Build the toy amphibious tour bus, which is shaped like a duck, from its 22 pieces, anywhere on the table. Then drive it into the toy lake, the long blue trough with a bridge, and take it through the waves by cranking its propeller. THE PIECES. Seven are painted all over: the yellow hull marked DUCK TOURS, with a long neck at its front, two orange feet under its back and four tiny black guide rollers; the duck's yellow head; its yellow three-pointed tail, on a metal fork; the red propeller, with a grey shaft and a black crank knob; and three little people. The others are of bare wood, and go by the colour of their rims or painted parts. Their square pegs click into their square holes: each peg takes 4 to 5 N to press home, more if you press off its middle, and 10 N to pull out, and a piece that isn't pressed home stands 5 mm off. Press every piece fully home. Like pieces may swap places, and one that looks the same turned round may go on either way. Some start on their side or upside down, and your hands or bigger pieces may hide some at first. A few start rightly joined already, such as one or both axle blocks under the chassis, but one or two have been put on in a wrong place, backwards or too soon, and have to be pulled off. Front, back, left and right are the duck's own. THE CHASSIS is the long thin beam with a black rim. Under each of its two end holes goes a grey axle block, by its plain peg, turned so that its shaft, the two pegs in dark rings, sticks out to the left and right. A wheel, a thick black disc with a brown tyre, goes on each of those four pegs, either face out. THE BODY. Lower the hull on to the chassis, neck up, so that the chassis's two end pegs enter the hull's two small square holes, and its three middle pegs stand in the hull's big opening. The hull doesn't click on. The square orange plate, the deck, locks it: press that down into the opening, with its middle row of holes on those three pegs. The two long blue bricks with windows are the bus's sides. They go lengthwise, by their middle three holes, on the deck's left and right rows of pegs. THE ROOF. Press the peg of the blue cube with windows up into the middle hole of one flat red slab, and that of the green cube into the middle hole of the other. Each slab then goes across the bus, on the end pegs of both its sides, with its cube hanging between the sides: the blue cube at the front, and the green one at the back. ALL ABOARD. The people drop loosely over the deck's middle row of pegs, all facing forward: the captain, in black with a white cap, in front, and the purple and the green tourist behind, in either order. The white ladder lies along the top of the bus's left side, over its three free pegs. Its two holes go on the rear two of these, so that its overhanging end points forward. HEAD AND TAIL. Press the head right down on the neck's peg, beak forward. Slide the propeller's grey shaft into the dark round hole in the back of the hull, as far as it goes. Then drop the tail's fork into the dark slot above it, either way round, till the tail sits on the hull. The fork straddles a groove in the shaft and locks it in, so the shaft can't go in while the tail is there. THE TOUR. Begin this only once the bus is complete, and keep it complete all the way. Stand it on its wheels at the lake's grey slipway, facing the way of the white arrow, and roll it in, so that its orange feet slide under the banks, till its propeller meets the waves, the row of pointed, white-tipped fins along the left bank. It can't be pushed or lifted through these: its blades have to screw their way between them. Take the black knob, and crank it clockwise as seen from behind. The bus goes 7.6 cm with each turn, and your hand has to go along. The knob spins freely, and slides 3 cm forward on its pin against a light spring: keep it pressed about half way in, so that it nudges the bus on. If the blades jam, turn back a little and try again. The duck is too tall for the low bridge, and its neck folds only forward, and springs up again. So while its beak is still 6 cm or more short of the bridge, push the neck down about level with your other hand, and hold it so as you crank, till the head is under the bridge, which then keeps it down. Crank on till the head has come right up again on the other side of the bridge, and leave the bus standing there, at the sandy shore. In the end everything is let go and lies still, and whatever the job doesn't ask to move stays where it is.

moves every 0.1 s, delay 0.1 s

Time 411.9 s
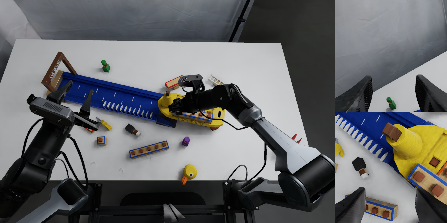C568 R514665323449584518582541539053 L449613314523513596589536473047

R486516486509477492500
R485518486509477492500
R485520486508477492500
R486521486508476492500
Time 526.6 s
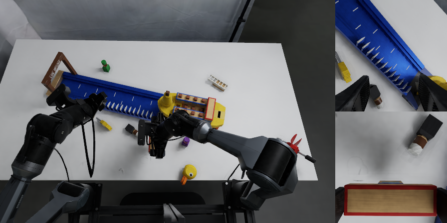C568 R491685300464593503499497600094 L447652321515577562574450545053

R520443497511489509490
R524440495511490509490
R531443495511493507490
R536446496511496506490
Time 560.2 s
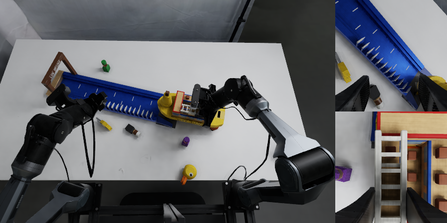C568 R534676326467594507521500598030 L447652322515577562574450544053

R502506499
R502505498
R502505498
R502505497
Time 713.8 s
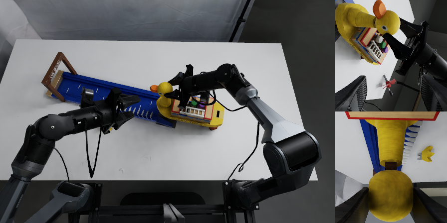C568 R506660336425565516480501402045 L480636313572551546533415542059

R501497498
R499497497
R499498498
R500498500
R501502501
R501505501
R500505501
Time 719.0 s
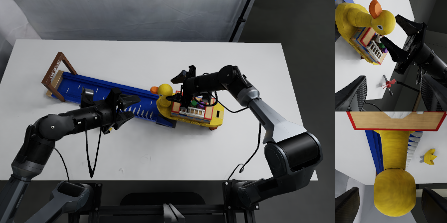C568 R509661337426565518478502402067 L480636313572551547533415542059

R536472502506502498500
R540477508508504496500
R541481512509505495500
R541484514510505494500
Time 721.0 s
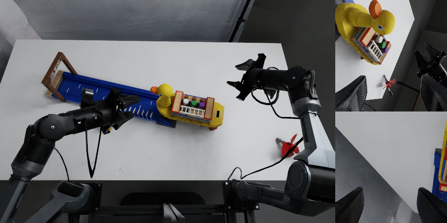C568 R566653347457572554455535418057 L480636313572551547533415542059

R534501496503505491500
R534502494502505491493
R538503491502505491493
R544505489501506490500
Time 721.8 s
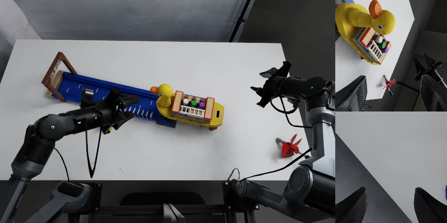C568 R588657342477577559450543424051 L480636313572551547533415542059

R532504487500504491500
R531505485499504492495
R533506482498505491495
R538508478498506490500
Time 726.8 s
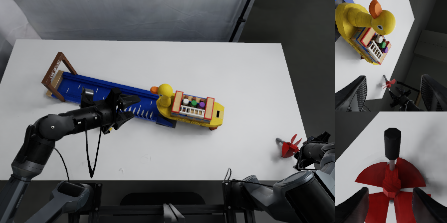C568 R632688288520595525437532429046 L480636313572551547533415542059

R502523508
R501519507
R501515506
R500511505
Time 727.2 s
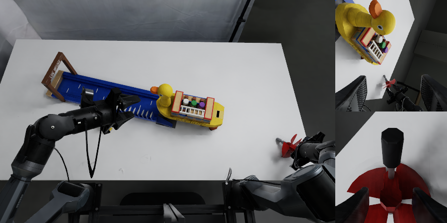C568 R633694289521595524438532429046 L480636313572551547533415542059

R499509504
R498507503
R498505503
R498504503
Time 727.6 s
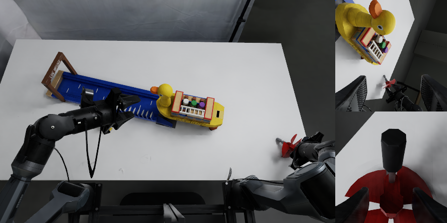C568 R634696290521595524438532429046 L480636313572551547533415542059

R498504503
R498504503
R498503503
R498503503500500502460
R498503503500500502460
R498503503500500502469
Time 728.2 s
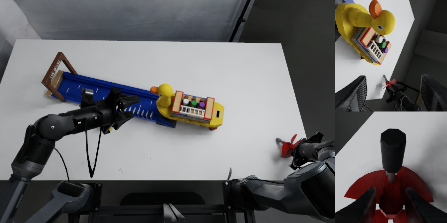C568 R634696290521595524438532428027 L480636313572551547533415542059

R498503503500500502478
R498503503500500502478
R498503502500500502478
R497498501
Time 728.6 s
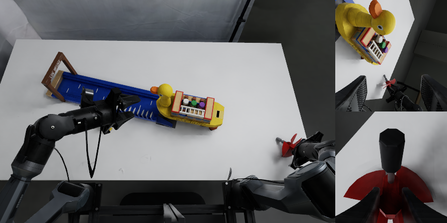C568 R634696290520595524438532428023 L480636313572551547533415542059

R497493500
R497484500
R499474500
R500474500
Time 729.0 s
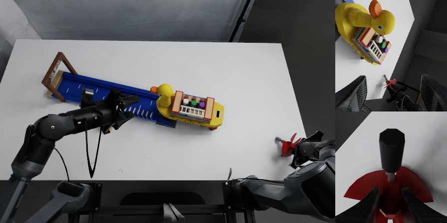C568 R633695291518595524437530428023 L480636313572551547533415542059

R500479499
R500487498
R500491498
R501493499
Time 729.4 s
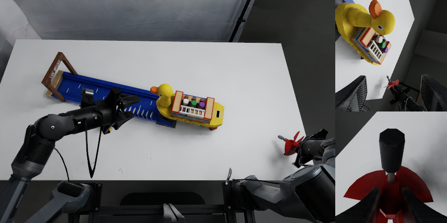C568 R633690291517595524437530428023 L480636313572551547533415542059

R502493499
R502493499
R502494499
R502494499
R501494499
R501494499
R502494499
R502494499
R501494499
R502494499
R502494499
R501494499
R501494499
R501494499
R501494499
R502494498
R501495499
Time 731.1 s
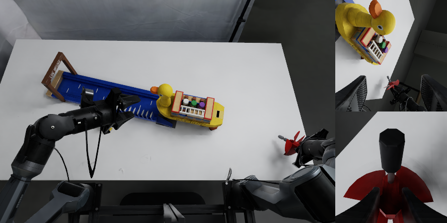C568 R633689291518595524437530428023 L480636313572551547533415542059

R501497499
R501498499
R501498499
R501498499
R501498499
R501498499
hold
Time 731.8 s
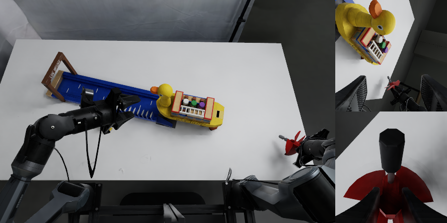C568 R633689291518595524437530428023 L480636313572551547533415542059

hold
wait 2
R497498506502497500490 L499494494503501501500
R494495512503494501490 L499488489506503503500
R489492520506489502490 L497480479511505506489
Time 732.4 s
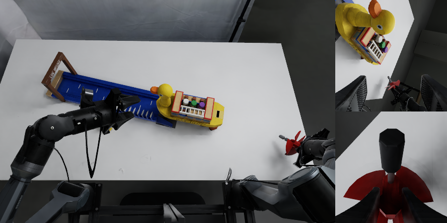C568 R633688291518595525438531428023 L480635312572551547534415540059

R485489526508485502490 L495474472515506507489
R487492522506487502490 L496478476512505506494
R484492524507485503490 L492482474511504508483
R480492527508483504490 L489484469512503511483
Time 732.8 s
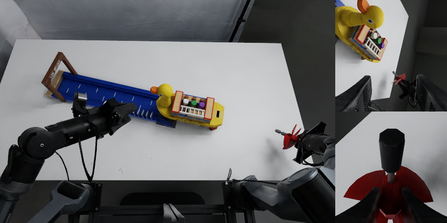C568 R630686296513594532446534423023 L479629305571549550541413527049

R483494522507487503490 L491489476509502509491
R480497523507486504490 L494502491503500511478
R476499525508484506490 L499515502498499514478
R473502525508482507490 L507523512495498516484
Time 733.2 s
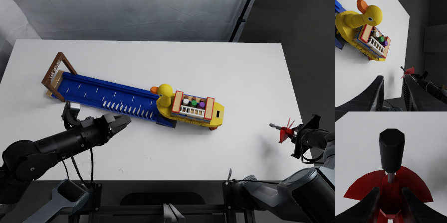C568 R625683303504591541459539418023 L477625297567551553551416516016

R472505523507483508490 L514530521493498517495
R474507520506485508490 L518531526493498516500
R474509517506487509490 L521529526495500515496
R473511515505487510490 L523528526497501515500
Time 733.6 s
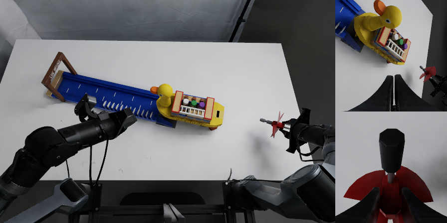C568 R618684310491587548471544415023 L481634303556566550565427523001

R471513514505487510490 L524528527498502515500
R476511510503491509490 L518519520499501511500
R475512508504491509490 L519517520500502510500
R473514508504491511490 L522519521501504511500
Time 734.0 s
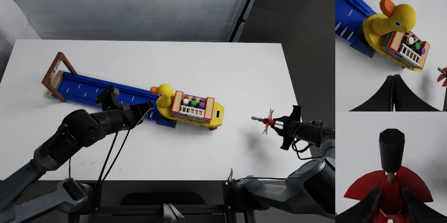C568 R611686314478584550478546414023 L488644310546576546576439524000

R469516509504490512490 L526524524501505513500
R475513507503492510490 L520519519501504511500
R475512506503493510490 L521519518503505511500
R472513505504492512490 L523521519504506512500
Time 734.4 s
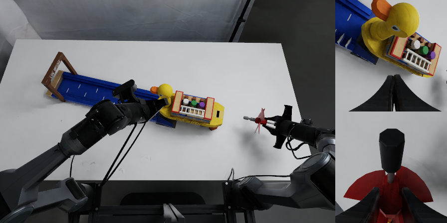C568 R606689316467580551481547414023 L495650316540581543583448521000

R467515506505491514490 L526525522504507513500
R473512505504493511490 L520520518503505510500
R475510504503495510490 L521520517503506510500
R475509504503496510490 L523521518504507510500
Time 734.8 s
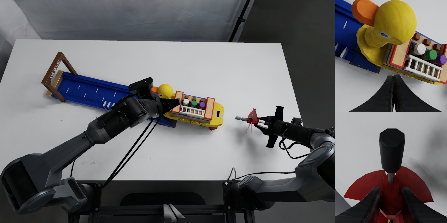C568 R598693318455573551484549414023 L503659322532585543590459514000

R473509503503496510490 L525524518505508511500
R477507502503497509490 L519520514504507509500
R481505502502498507490 L516517512504506507500
R484504502501498505490 L513515511503504505500
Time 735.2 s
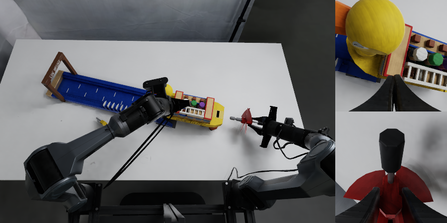C568 R593696319448569551483551415023 L509666327526587543595469506000

R486503501500499505490 L512514510503504504500
R487503500500499504490 L511513508503503504500
R489503500500500504490 L509510507503503503500
R490503500500500504490 L507506506502502502500
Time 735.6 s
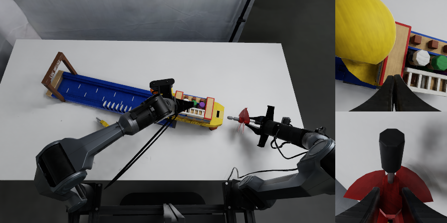C568 R590696319446567551484551415023 L512671329523587544596473502000

R492503499500500503490 L506506505
R493503499 L504507504
R493503499 L504508504
R494503499 L503510503
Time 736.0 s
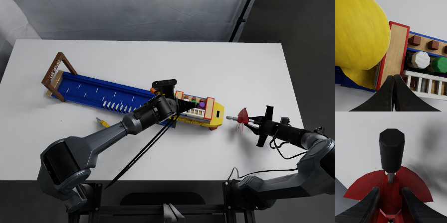C568 R590696319446567551484551416023 L513673330523587544597474501000

R494503499 L501509502
R495503499 L501508501
R494503499 L501505501
R494503499 L500504501
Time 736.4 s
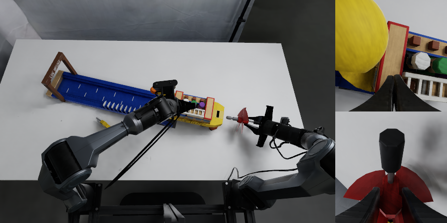C568 R589696319446567551484551416023 L514674330523586544597474500000

R495503499 L500504501
R495503499 L500504501
R495503499 L500504501
R495503499 L500504501
R495503499 L500504501
R495502499 L500503501
R497501500
R498501500
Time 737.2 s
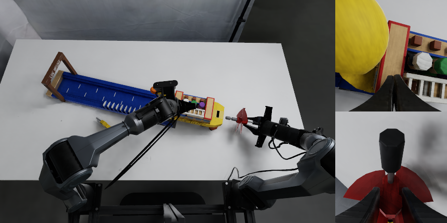C568 R589696319445566551483551416023 L514675330523587545597475500000

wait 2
R499500499 L500503500501501501500
R499500498500501500490 L500506500502500501500
L500507500
L501508500
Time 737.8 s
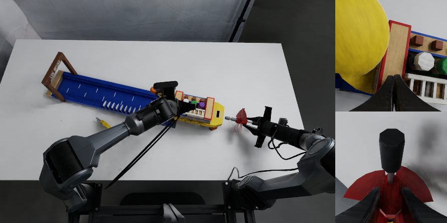C568 R588697319445566551482550415023 L514676330522586545597476499000

R499499501 L499511499499500501500
R498499502 L497515497498500502500
R497499502 L495516496496499503500
R496499502 L494517495495499504500
